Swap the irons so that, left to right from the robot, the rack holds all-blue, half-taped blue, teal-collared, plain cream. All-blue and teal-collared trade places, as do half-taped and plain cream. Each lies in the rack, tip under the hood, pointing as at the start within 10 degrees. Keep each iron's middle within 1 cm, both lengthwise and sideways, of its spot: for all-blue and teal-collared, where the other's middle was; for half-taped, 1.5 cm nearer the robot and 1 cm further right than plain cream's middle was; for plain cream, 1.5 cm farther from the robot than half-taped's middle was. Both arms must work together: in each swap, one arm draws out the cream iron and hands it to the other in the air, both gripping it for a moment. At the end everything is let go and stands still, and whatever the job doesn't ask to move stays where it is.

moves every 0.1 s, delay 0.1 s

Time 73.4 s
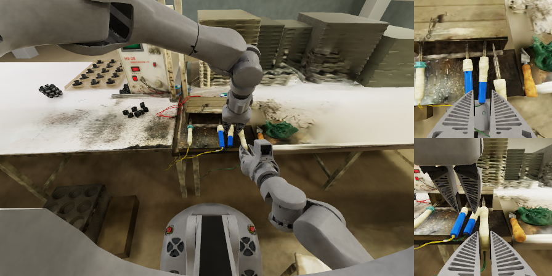C542 R538624377494538592600499507021e579590220 L526616392502593536600500494034e460495324 E500542

R505500499 L500500503
R505500499 L500500503
R504499499 L500500504501501499500
R504499498501499500490 L500500503
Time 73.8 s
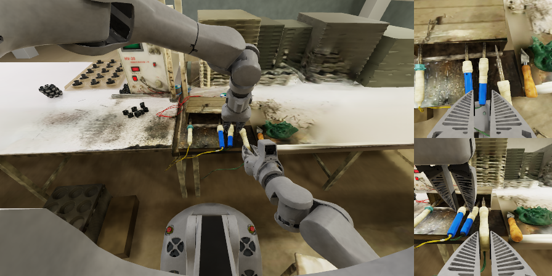C542 R541624377493538592600500508021e580590220 L526616393503593536600500492034e460495324 E500542

R504499499 L500500502
R503500499 L500499503
R503501499 L500499503500501500500
R503500499 L500500502
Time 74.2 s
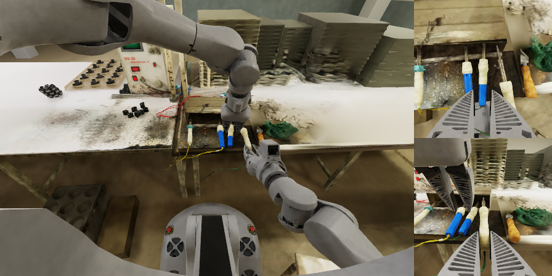C542 R542623377492537592600499509021e582589219 L525616394504593536600499491034e459495324 E500542

R503500499 L501500502
R502500499 L501500502
R502500499 L500500502
R502500499 L500500502
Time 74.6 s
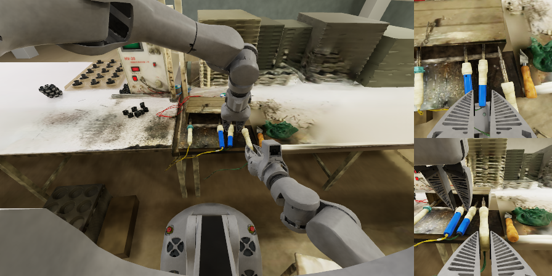C542 R544623376492537592600499509021e583589219 L526616394504593536600499490034e459495324 E500542

R502500499500499501490 L500500502500501500500
R502500499
R502499499
R502499499 L500500502
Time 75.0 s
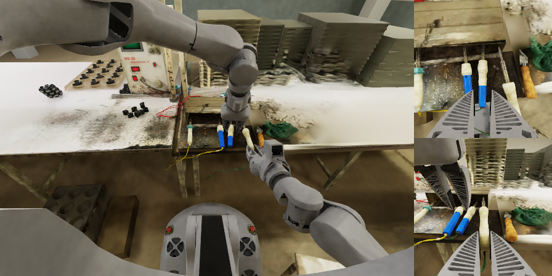C542 R545623376491538592600499509021e584588218 L526616395504593536599499489034e460495324 E500542

R502499499 L500500502500501500500
R502499499
hold
hold
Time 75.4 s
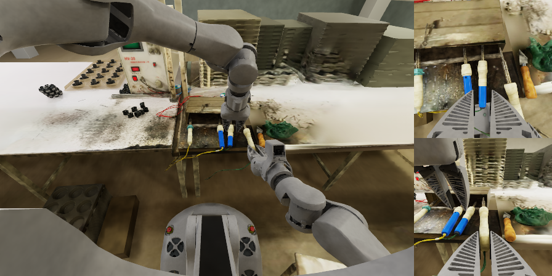C542 R546623376491538592600499509021e584588218 L526616395505593536599499489034e460495324 E500542

hold
hold
hold
hold
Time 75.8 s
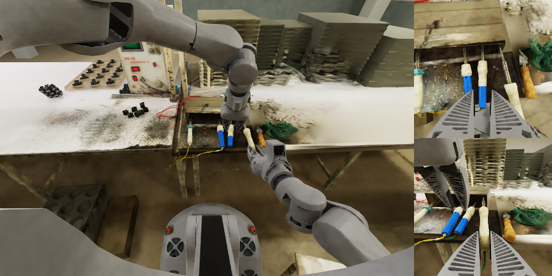C542 R546623376491537592600500509021e584588218 L526616395505593536599499488034e460495324 E500542

hold
L500505505
L501511510
L502514510
L503515509
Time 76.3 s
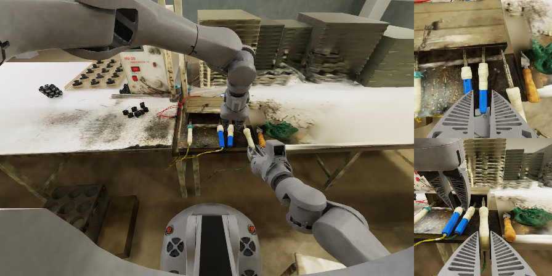C542 R546623376491537592600500509021e584588218 L526618398505593537599499489034e462497324 E500542

L503515509
L503516509
L503516508
L503516507
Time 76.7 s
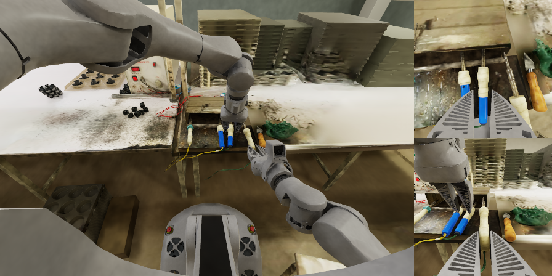C542 R546623376491537592600500509021e584588218 L526623403505593537599499489034e466503324 E500542

L502517505
L502518505
L502515502
L502512498e500513501
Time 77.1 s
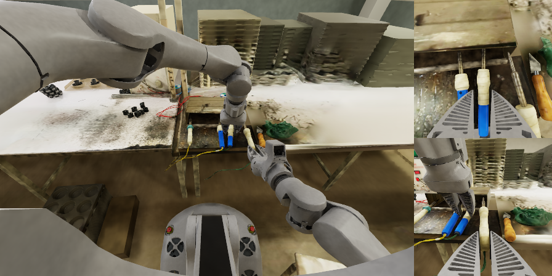C542 R546623376491537592600500509021e584588218 L527630406505593537599499489034e471509323 E500542

L501509498e497510502
L498509497
L500505499
L501502500
